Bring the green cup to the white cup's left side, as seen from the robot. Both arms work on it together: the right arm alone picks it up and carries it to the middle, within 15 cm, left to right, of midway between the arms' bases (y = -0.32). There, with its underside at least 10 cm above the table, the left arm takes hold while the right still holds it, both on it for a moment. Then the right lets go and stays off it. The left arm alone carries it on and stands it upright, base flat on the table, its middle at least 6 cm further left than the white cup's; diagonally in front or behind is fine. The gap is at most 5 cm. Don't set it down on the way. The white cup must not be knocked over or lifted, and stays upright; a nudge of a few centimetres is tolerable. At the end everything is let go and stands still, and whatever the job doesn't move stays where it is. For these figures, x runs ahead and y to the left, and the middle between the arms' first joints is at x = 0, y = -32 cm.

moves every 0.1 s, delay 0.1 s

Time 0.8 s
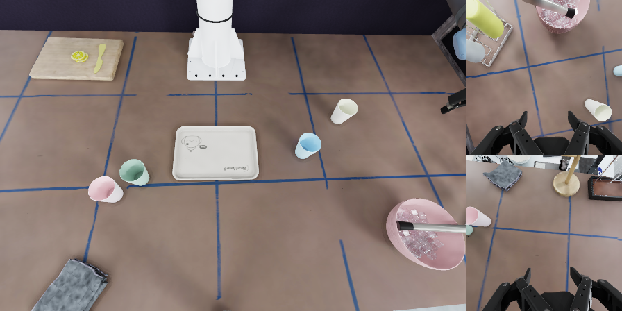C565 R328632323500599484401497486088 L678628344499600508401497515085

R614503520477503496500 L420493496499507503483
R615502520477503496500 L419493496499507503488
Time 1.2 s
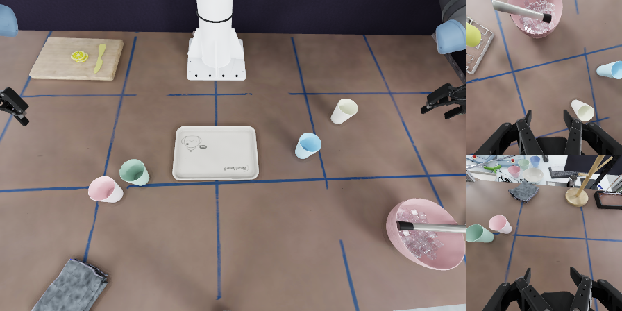C565 R355633328501594466401497489088 L659626343497600508402495521070

R613501520477503495500 L419492495499508504485
R610501520478503495500 L419492495499508504487
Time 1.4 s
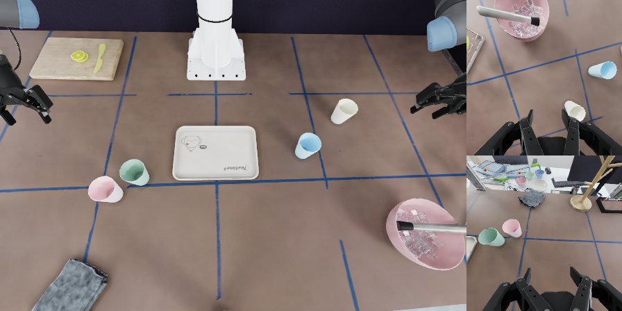C565 R369634330501590457401496490088 L650626343496600508403494524064

R602502518480503496500 L419492496499508504485
R592502516482502496500 L419493496499509504487
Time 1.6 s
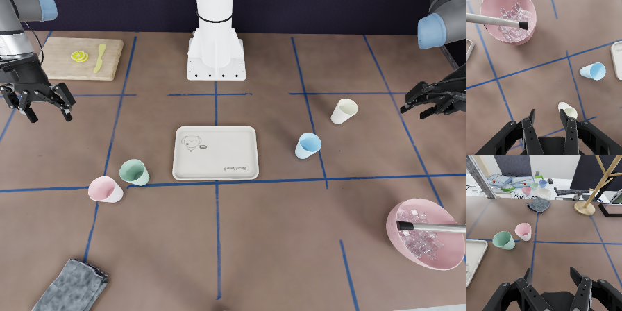C565 R382634332502586449400497492088 L640625342494600507404492528058

R583504512485502497500 L419493496499509504484
R577506509486502498500 L420493496499509504487
